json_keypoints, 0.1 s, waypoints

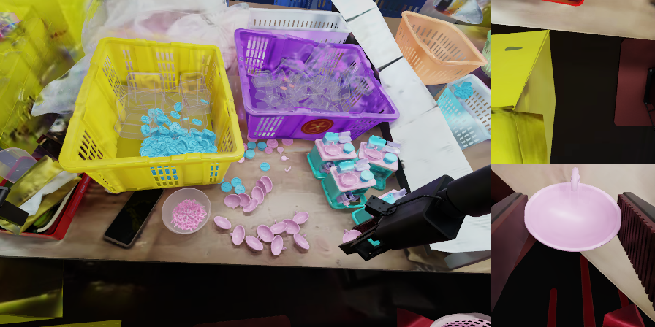R 316 -196 115, 6 7 -100, 63 -78 -2, 48. L 366 465 179, -2 -2 -100, 0 -100 2, 86. Camera 211 83 576, 55 -11 -83, -8 -99 8
{"right": {"points": [308.6, -205.1, 234.5, 294.2, -170.0, 115.6, 337.0, -223.0, 114.3]}, "left": {"points": [368.0, 467.0, 298.7, 366.2, 412.0, 179.7, 365.8, 517.5, 177.7]}}

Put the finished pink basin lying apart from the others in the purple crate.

{"right": {"points": [309.6, -204.6, 234.3, 296.8, -172.3, 115.3, 335.5, -220.7, 114.2]}, "left": {"points": [368.2, 466.8, 299.0, 366.5, 411.8, 180.0, 366.1, 517.3, 178.0]}}
